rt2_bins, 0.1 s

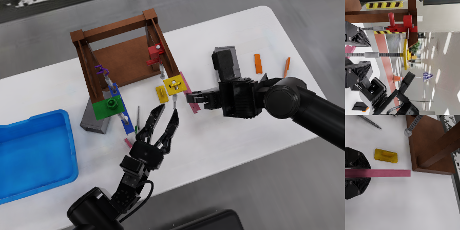R 536 -154 66, 52 35 -78, 12 -93 -34, 14. L 462 -51 190, 73 -68 0, -68 -73 0, 29. Camera 227 17 817, 33 -11 -94, -32 -95 0

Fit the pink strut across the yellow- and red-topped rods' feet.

0 128 131 129 141 127 124 255 128 128 128 128 128 128 185
